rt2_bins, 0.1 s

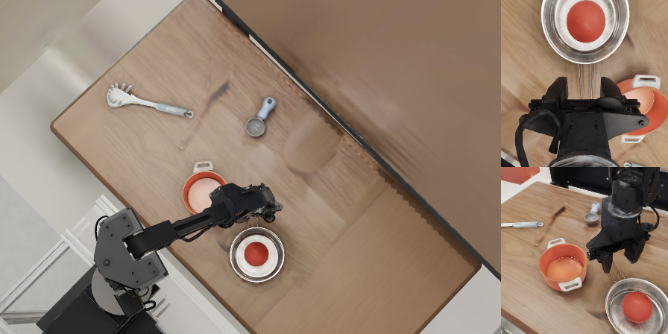R 238 -73 58, 0 0 -100, -77 63 0, 39. Camera 119 -182 1372, 13 13 -98, 68 -73 0

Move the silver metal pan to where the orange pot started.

0 129 128 125 128 128 128 80
